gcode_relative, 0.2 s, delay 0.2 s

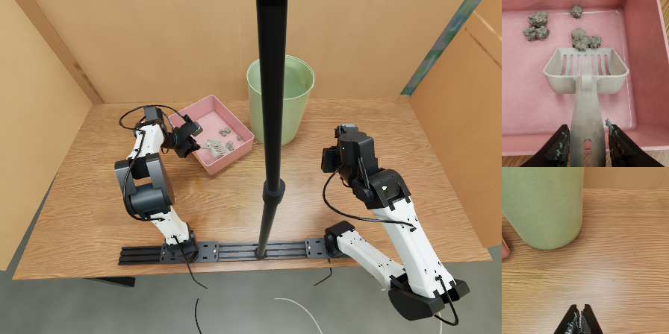R 222 -211 310, 82 0 -57, 0 -100 -1, 0. L 374 240 148, 38 -54 -75, -83 -56 -1, 21. Camera -189 48 909, 51 -2 -86, -3 -100 0

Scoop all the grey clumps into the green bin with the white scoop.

T1 G91 G1 X0.0 Y0.0 Z0.0 A0.0 B0.0 C0.0 S0.3
T2 G91 G1 X10.2 Y-15.5 Z0.2 A0.3 B-0.1 C-0.1 S0.0
